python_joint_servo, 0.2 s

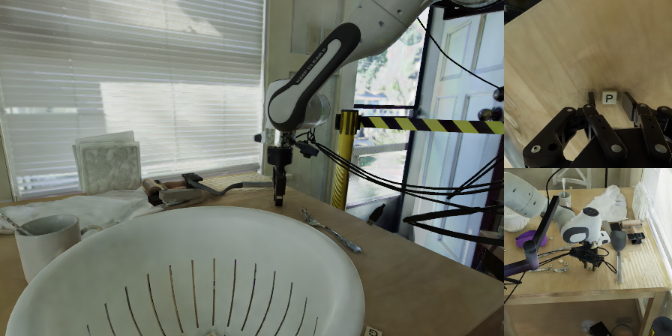R joints -23 49 -5 -90 5 139 -43, 616 -316 12, 0 0 -100, -23 97 0, 42. Camera 514 451 293, 23 -95 -23, -97 -24 1
arm.servo_j([-0.407, 0.859, -0.083, -1.575, 0.084, 2.425, -0.749])
arm.gripper.move(0.042)

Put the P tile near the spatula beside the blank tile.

arm.servo_j([-0.406, 0.849, -0.084, -1.588, 0.084, 2.427, -0.749])
arm.gripper.move(0.002)
